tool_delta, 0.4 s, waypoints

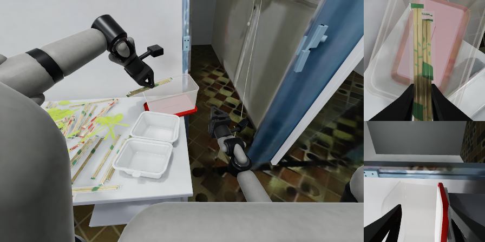R 126 469 500, -23 -6 97, -1 100 6, 52. L -123 350 538, 34 89 31, 61 4 -79, 19. Base. Camera 510, -1 72 70, 100 1 0

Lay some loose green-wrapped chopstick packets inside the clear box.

R500500500500500500501 L564500519493490512481 B500500499
